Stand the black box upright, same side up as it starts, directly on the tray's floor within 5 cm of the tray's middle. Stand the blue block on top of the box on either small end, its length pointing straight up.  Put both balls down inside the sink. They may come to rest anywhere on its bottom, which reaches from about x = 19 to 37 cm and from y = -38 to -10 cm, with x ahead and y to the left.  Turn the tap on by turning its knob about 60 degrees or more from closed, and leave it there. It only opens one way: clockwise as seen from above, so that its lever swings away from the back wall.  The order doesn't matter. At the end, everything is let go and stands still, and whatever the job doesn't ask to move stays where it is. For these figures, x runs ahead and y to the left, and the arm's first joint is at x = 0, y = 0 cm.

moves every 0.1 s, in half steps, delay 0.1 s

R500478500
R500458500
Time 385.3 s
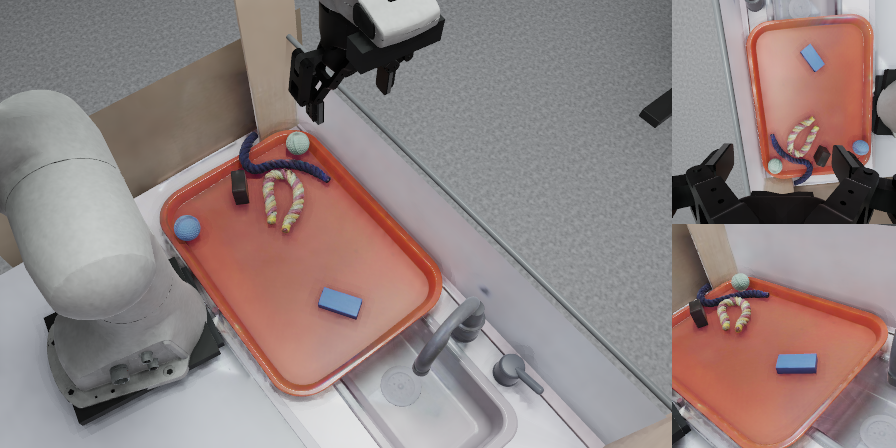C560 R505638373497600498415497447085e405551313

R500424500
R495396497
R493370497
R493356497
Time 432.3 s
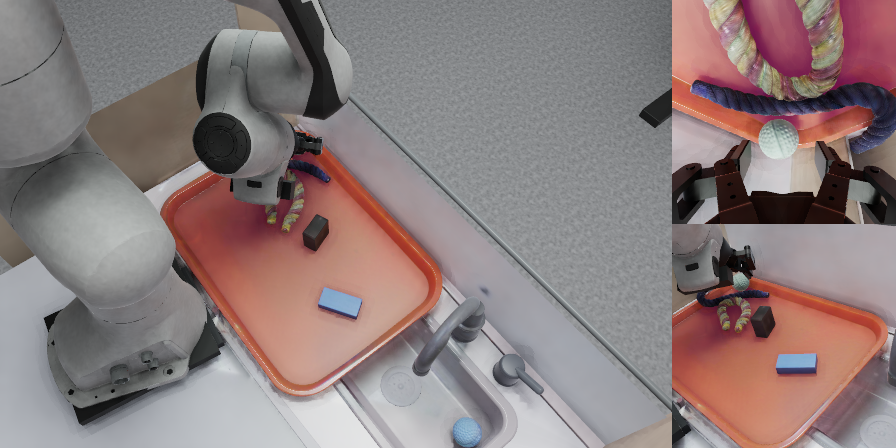C560 R482703411516577562402505519056e452548354

R514530510
R513528508
R513526508
R513526508
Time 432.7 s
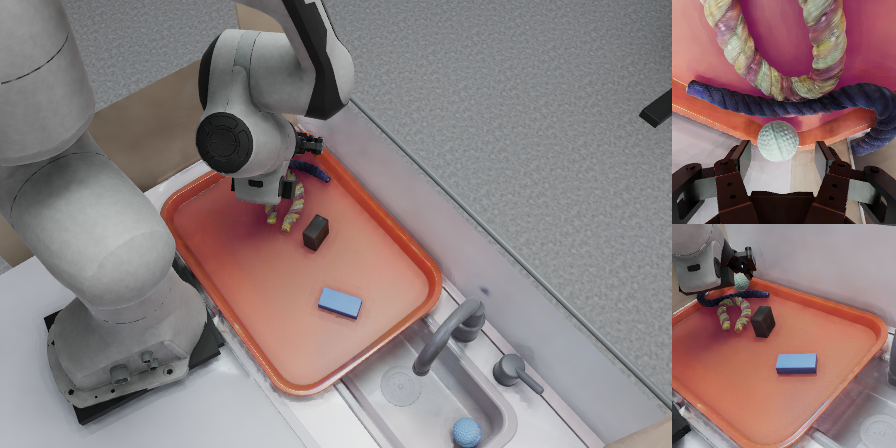C560 R482704412516577562402505519056e454548355

R511526505
R506524501
R502518498
R498510498
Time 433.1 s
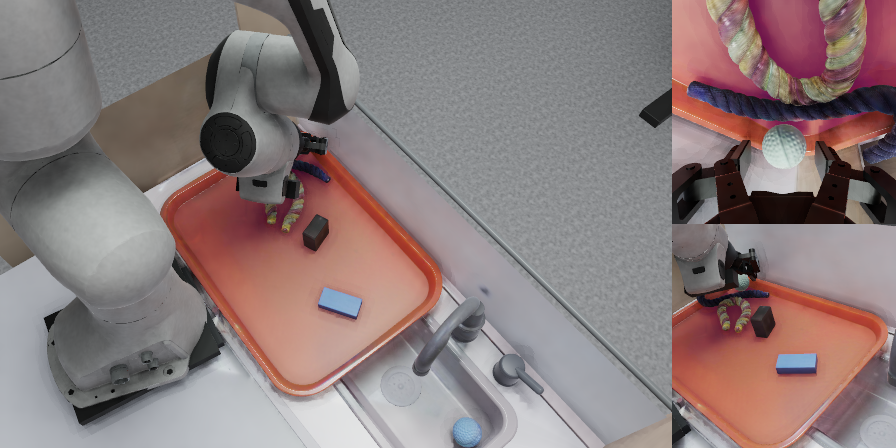C560 R484706413517577561402506519056e456550357

hold
R496494501
R496494501
R496494501
R496494499
R496494499
R496494499
R496494499
R496494499
R496494499
R496494499500500500460
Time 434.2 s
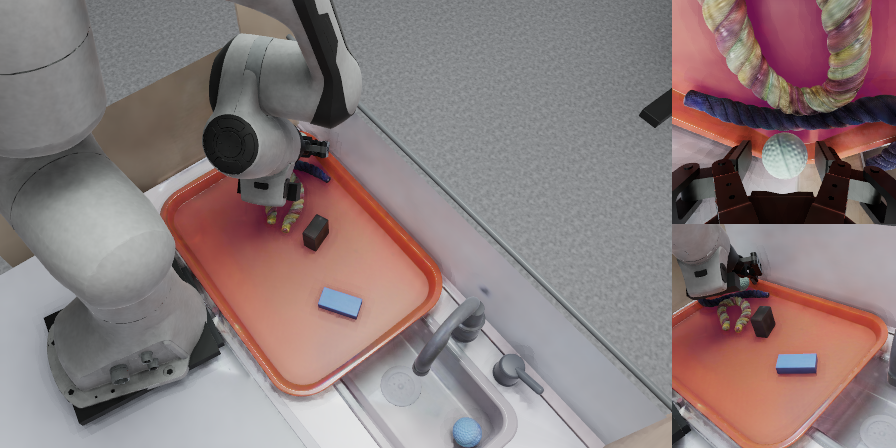C560 R484708412517578560402506519056e458551358

R496494499500500500460
R496494501500500500460
R496494499500500500460
R498494498500500500465
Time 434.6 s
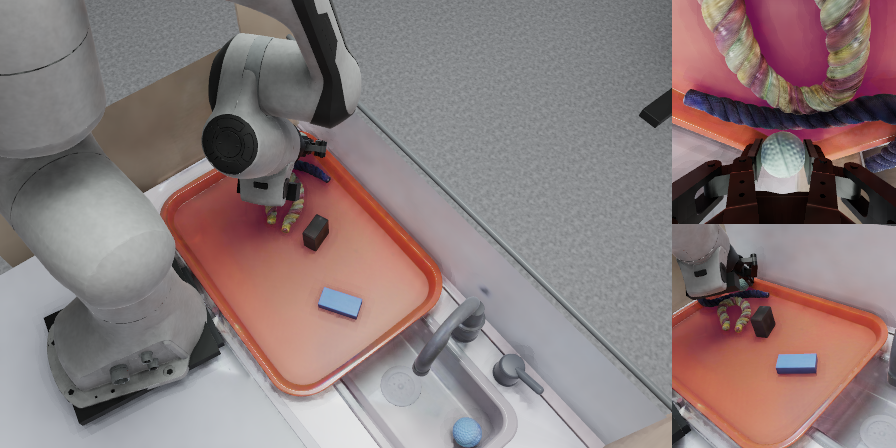C560 R484708413517578560402506519035e457551358

R498496498500500500465
R500496498500500500465
hold
hold
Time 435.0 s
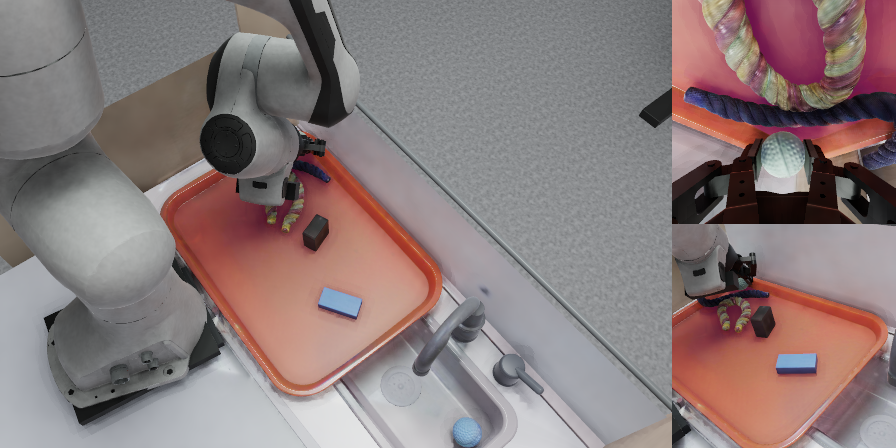C560 R484707412517578561402507519035e457550358

hold
hold
R497486496
R495472493
R497448480498502500490
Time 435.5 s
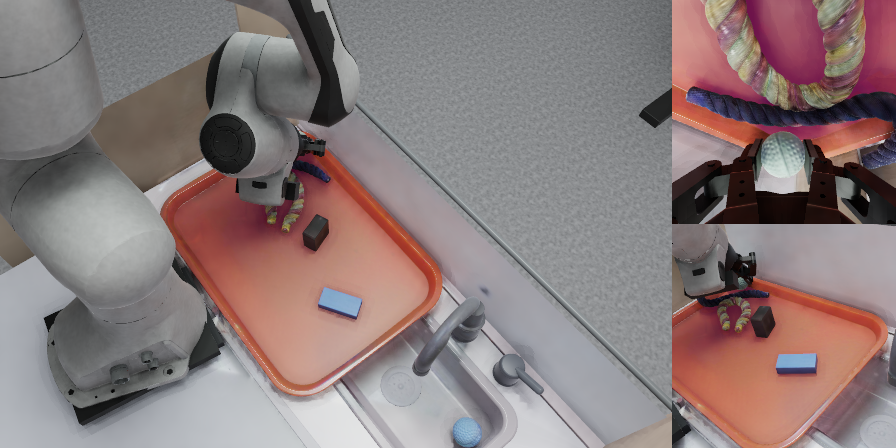C560 R484706412517578560402507519035e456550357

R497428468495502497490
R510408444491502491490
R522394426486502484490
R540384411483504478490
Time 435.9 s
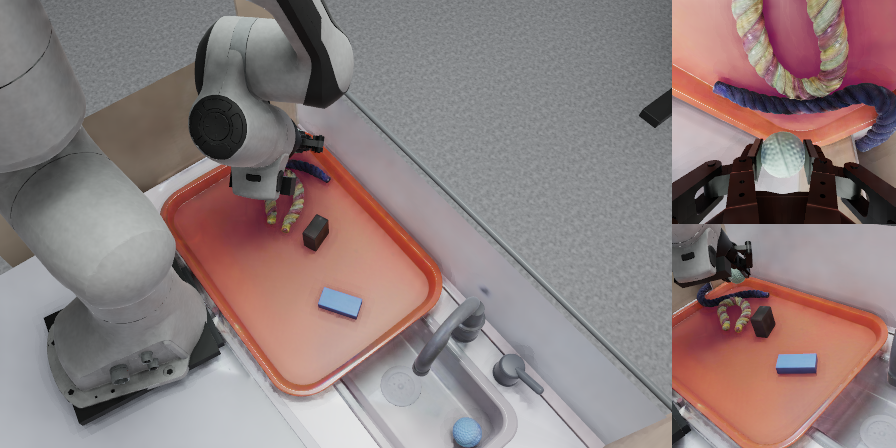C560 R484697405520582554403510521035e445546346

R551378406480504473490
R560382400479506469490
R568386399477506467490
R574396394477504467490
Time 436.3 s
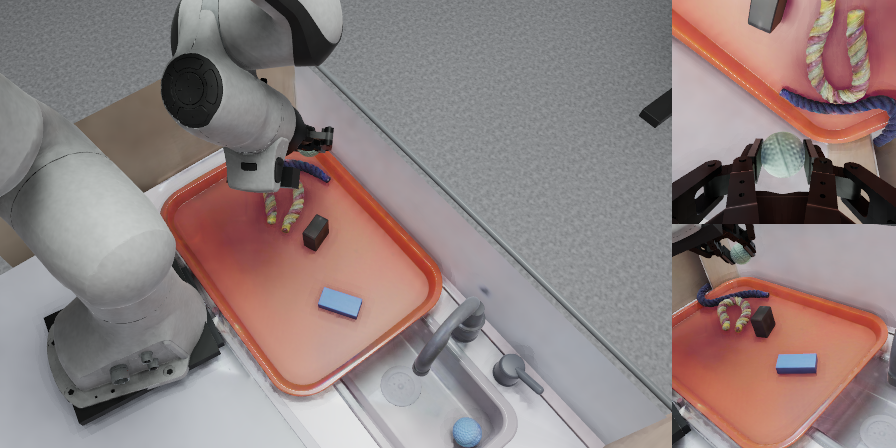C560 R492680391533584542406526522035e429544330

R581406391475504469490
R580426399478504473490
R574442408480502477490
R569456417481498479490
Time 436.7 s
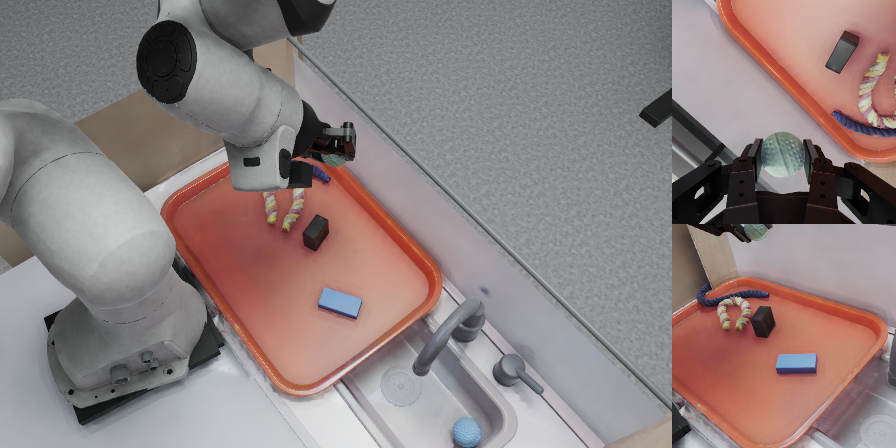C560 R503667376547583531412542520035e419546319

R554472438486498484490
R556476437486494486490
R561478433484492484490
R570476423481492483490
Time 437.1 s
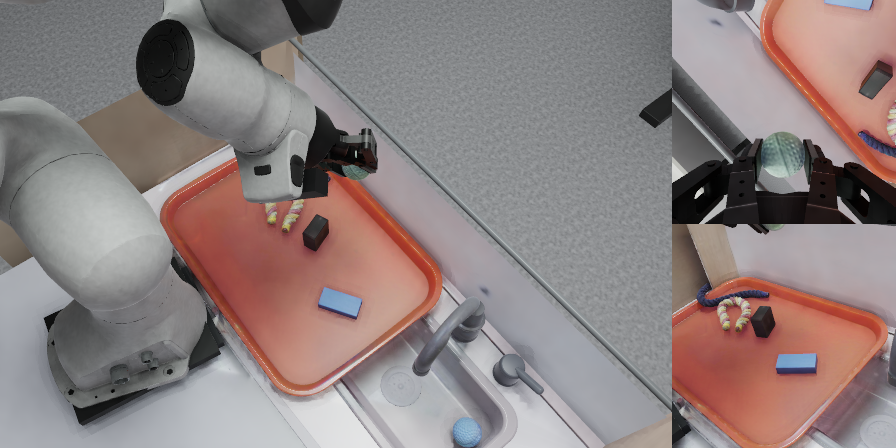C560 R509663368552582525415549517035e416547316

R559480435484494486490
R561482433484492486490
R565484430484488486490
R572482423484486484490
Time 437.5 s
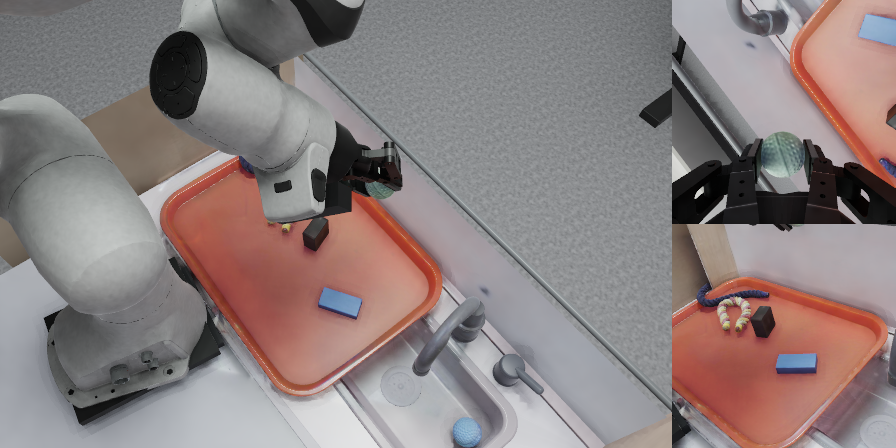C560 R516661359556580521417555513035e415547316

R560486439488488488490
R562490437488486488490
R565490436488484488490
R574492427486482488490e527492508
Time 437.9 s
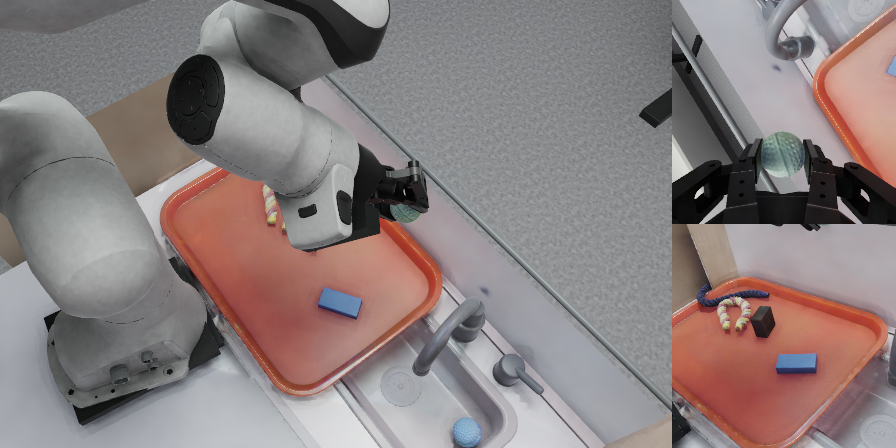C560 R525659349560578518420560504035e415547316

R562496438489486492490e531490506
R567500434489484492490
R573504431487484494490
R580508422485482494490
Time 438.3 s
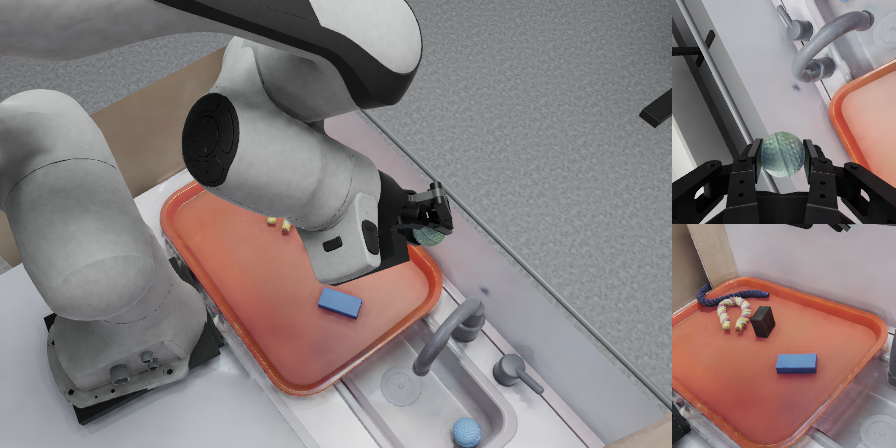C560 R530658341562576519423564498035e415547315

R567512434485484496490
R565520432486482500490
R566528428484478500490
R569532419484478502490
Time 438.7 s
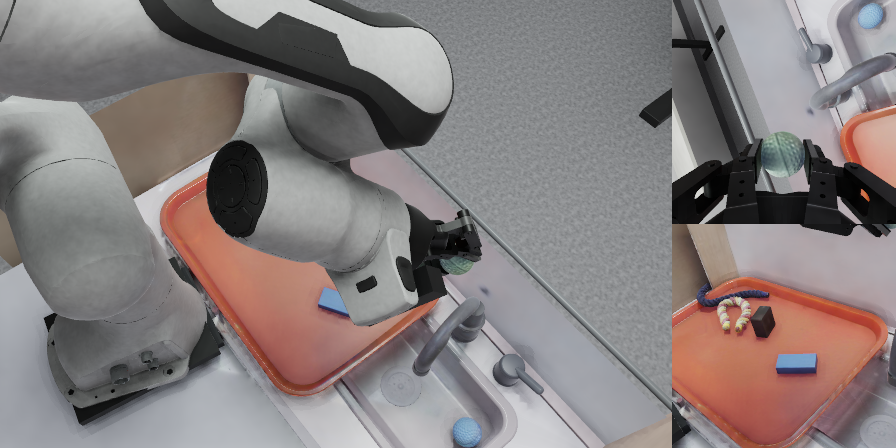C560 R538658330563574521426566487035e419547312

R557528435486484504490e566486513
R550538428487482508490
R546548425488478512490
R540550428488480514490
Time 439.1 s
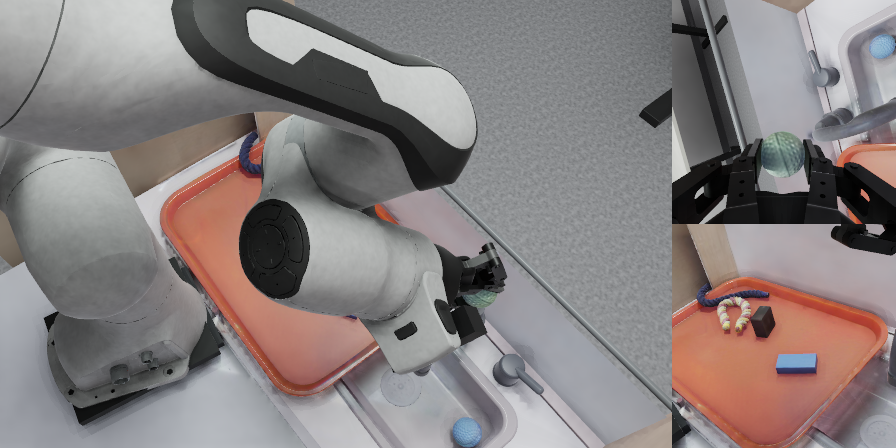C560 R544662323561575525428566477035e425546311

R528566417487480520490
R518578413487478524490
R512582417488478528490
R500590419488476532490
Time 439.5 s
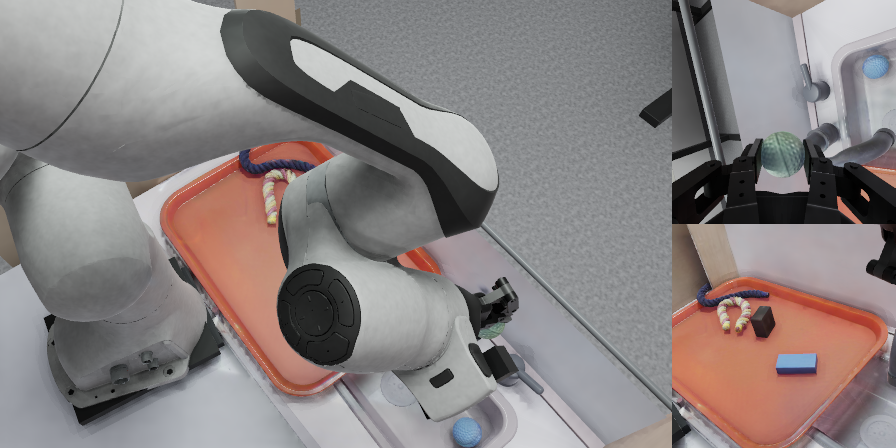C560 R545669314553580529427560467035e433545315

R492594420489476534490
R487592425491476534490
R479592426491476536490
R476588429491476534490
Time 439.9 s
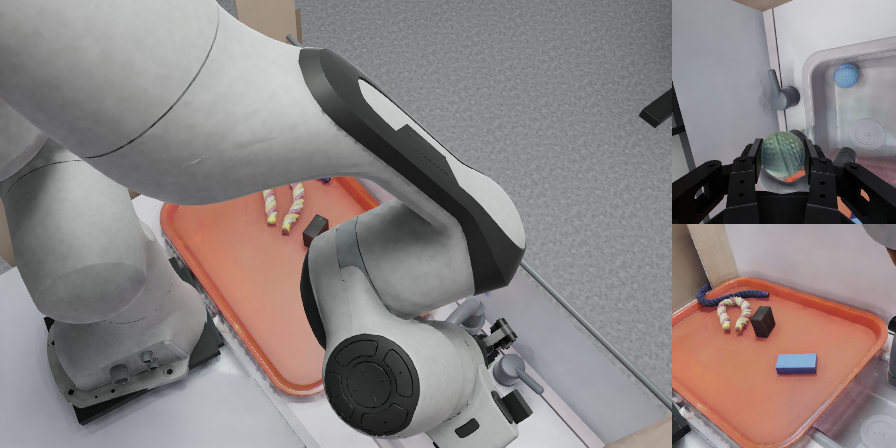C560 R542679308538586533424550458035e445544320

R476578433490478532490
R477568437492480527490
R477558441493482523490
R478550447495482519490
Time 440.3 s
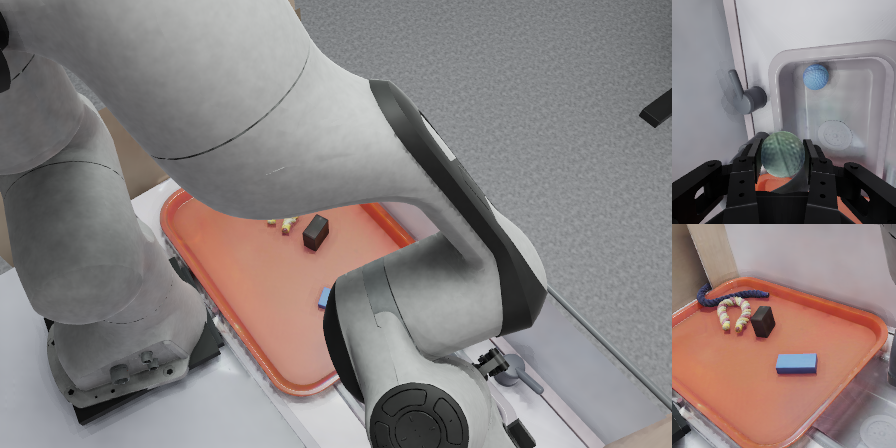C560 R539687304527590535422541452035e456546324

R480542448494484517490
R483534454496486515490
R486530458496488513490
R486528460496488513490
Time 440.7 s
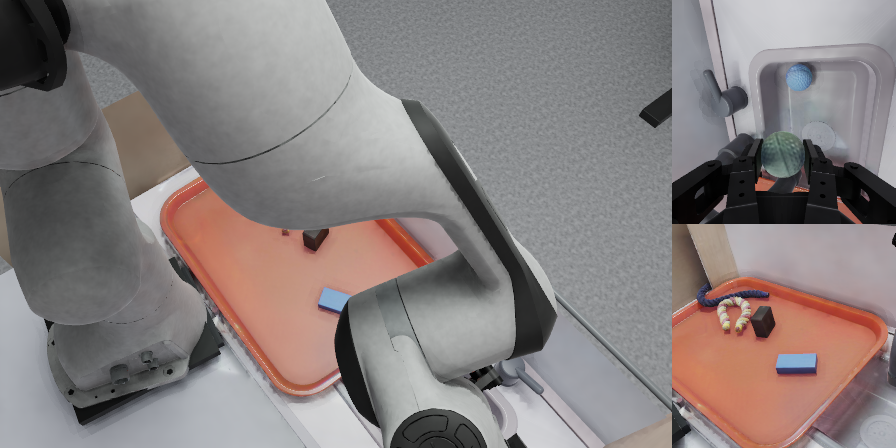C560 R537691301520591535422536449035e462548326

R484528458496488513490
R482528458496488513490
R484526458495488511490
R486524462495490509490
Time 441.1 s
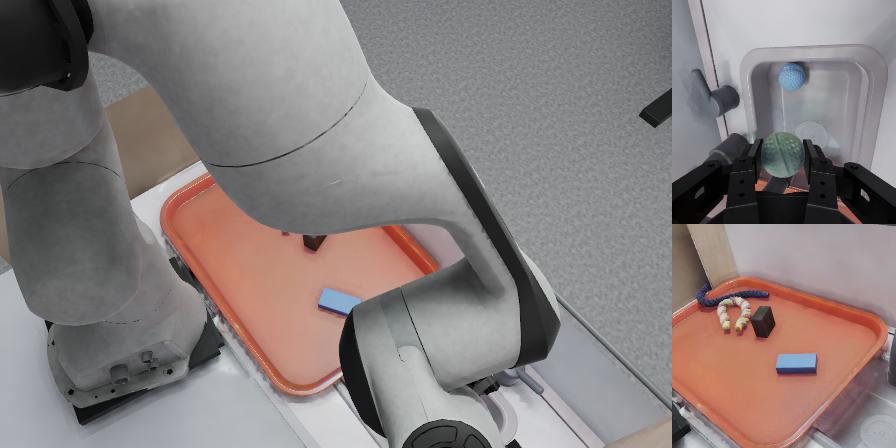C560 R535693300516592536422534448035e464548327

R489520463497490508490
R491516467497492508490
R493514467497492507490
R493514467497492507490
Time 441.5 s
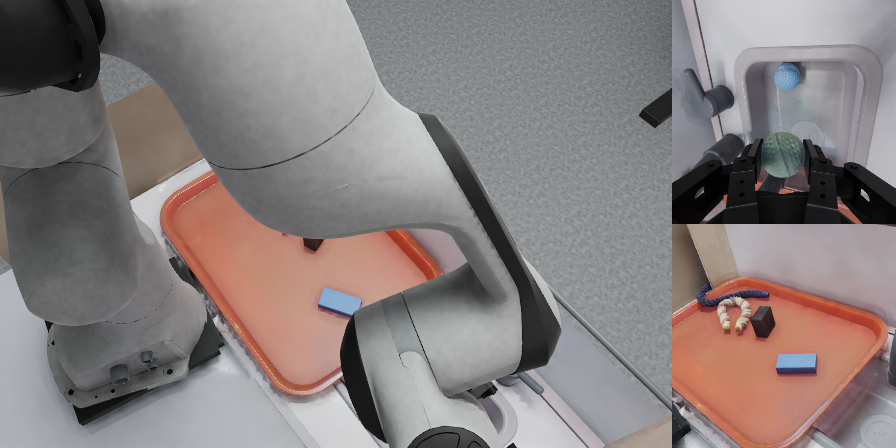C560 R535694299515592536422534447035e466549327

R493514469497492507490
R494514471497494507490
R495514479497496505490
R496510488
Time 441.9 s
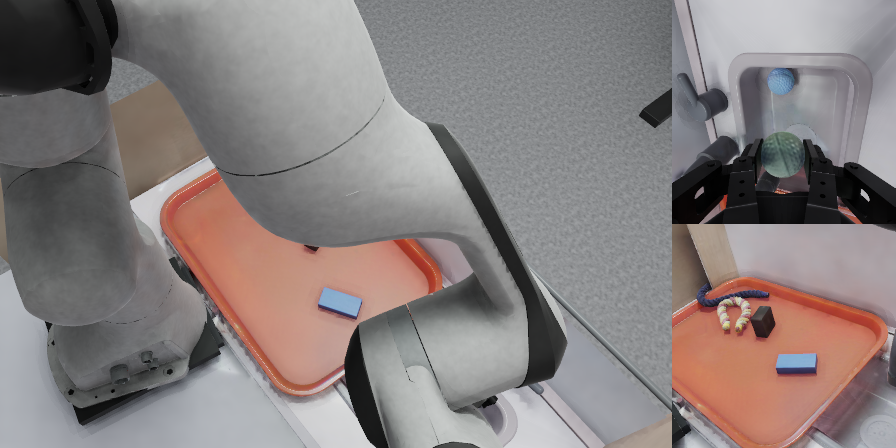C560 R534695295513593535423532445035e468550327

R500506498
R501500504
R503496508
R503494508
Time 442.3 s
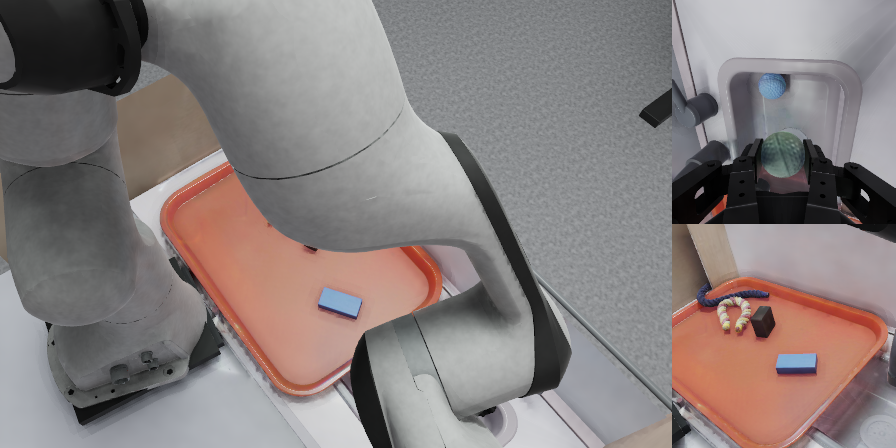C560 R534696294511593534423530444035e470551328

R501494508
R501494508
R501494508
R501494508
R501494506
R501494504
R499496504
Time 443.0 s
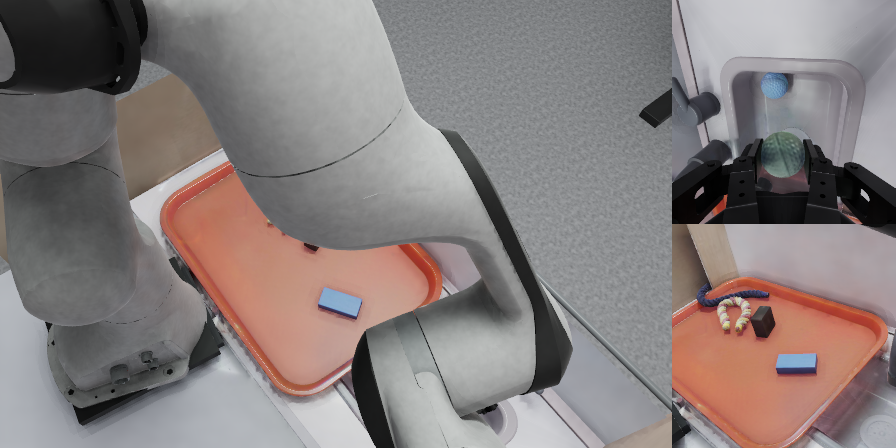C560 R534696295511593535423530443035e470551328

R496498503
R494500503
R494502501
R496502499
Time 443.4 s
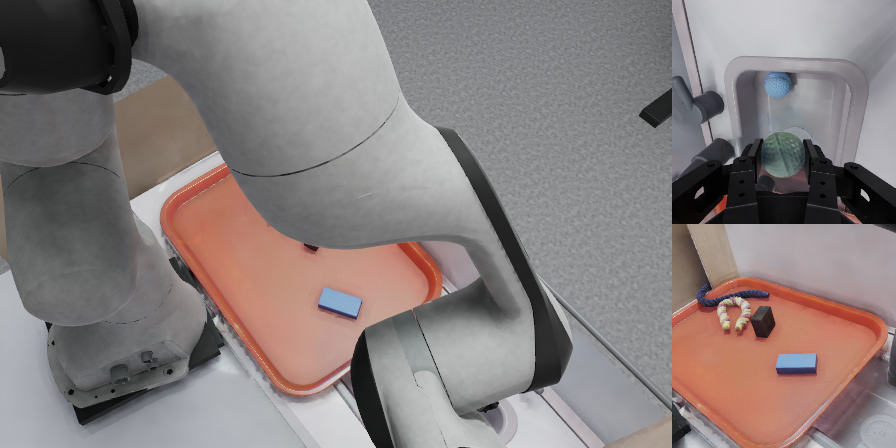C560 R534695296512593535424531444035e469550328

hold
hold
R501502496
hold
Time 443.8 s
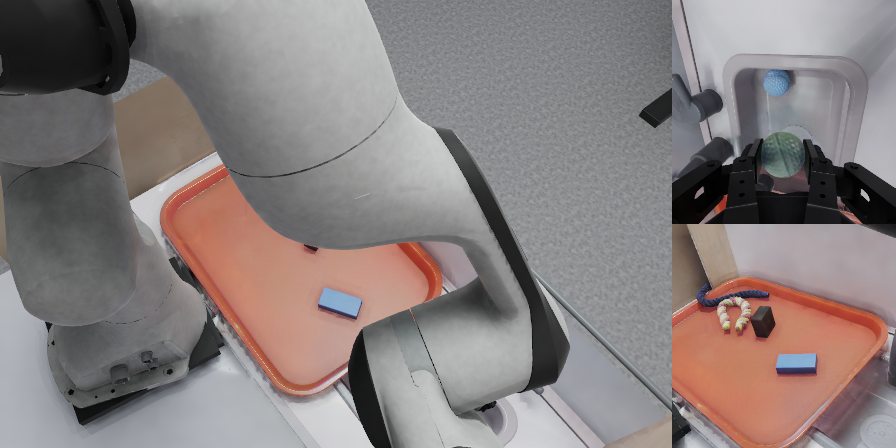C560 R534696295512593535423531444035e469550327

hold
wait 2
R503520508
R504540516
R507568523
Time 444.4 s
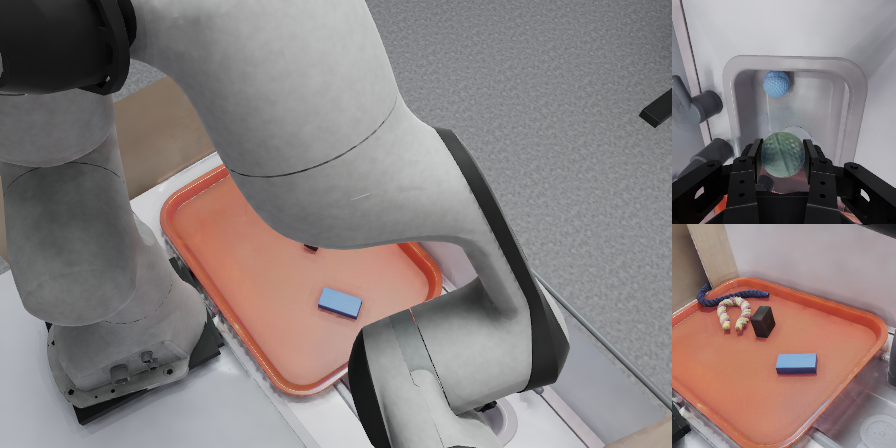C560 R534696296513593536423532445035e471551328

R508594525
R504588514497494505490
R505596509495492505490
R515596508496494503490
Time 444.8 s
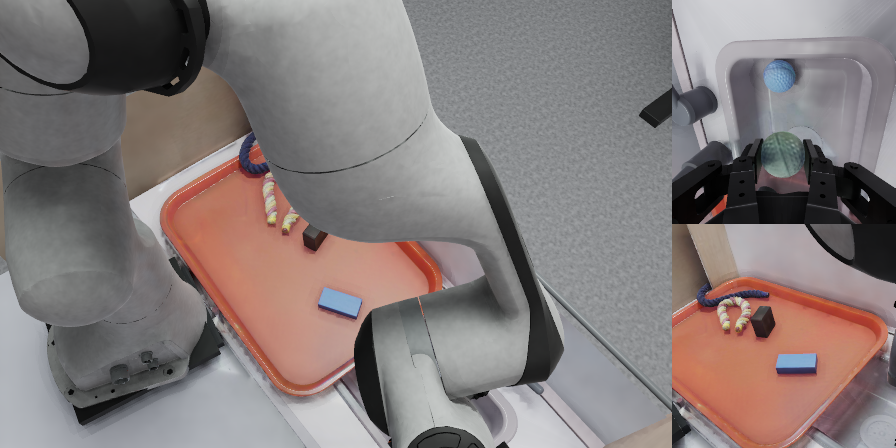C560 R533705302512593536422531446035e478555331

R523588509496494501490
R523584507498494500490
R523570503498494500490
R522558499
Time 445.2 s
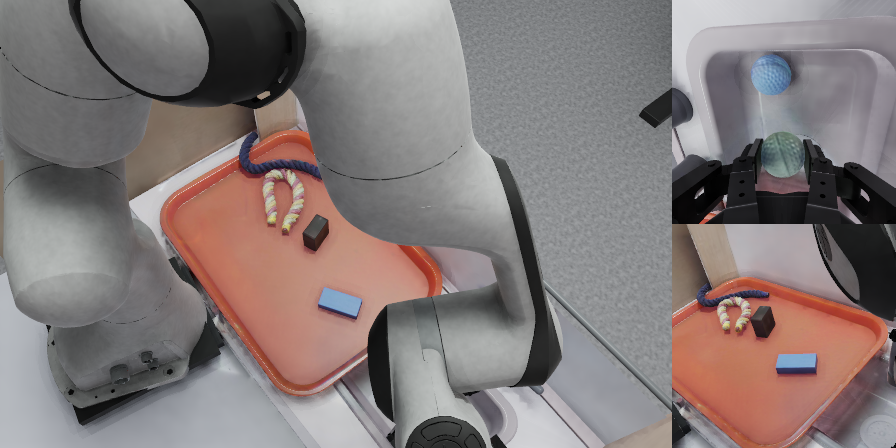C560 R534714305511593535422530446035e485560333

R520546495
R520536495499496496490
R517528493499496496490
R517522491499496496490
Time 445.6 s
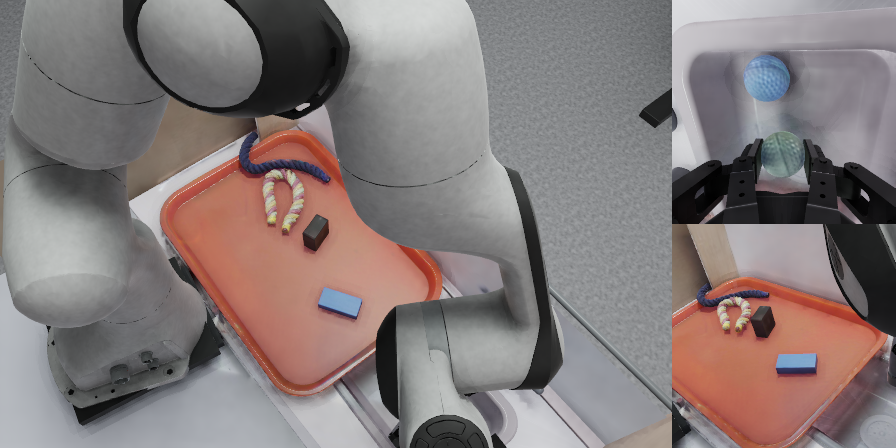C560 R535719306511593535421530446035e490563335

R515520492499494496490
R515520492499494496490
R515520494499494496521
R513518494500496498521
